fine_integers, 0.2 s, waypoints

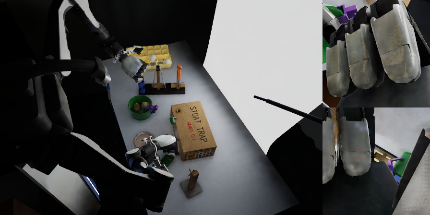R 316 -152 16, 0 0 -100, -87 -50 0, 69, tips 31 120 71, 34 25 78, 22 72 5, 35 72 -11, 51 70 -24. L 345 278 138, 0 0 -100, 26 -96 0, 28, tips 37 -99 72, 37 -44 73, 19 -71 12, 34 -70 -2, 41 -78 -26. Camera 122 -570 1023, 22 56 -80, 93 -37 0
31573,-15233,1623,27179,-15729,53,6935,3060,12026,7055,3367,2544,7842,2188,7214,462,3495,7218,-1068,5060,6976,-2364,34490,27834,13823,-31136,-4168,-21,2791,3688,-9856,7187,3691,-4443,7287,1937,-7058,1192,3433,-7016,-230,4105,-7807,-2630

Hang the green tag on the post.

31586,-15224,1630,27191,-15726,78,7600,3060,12026,7055,3379,2626,7834,2192,7215,466,3488,7215,-1078,5060,6976,-2365,34514,27854,13831,-31132,-4172,-38,3373,3694,-9815,7177,3689,-4503,7266,1937,-7058,1192,3433,-7016,-230,4104,-7807,-2631
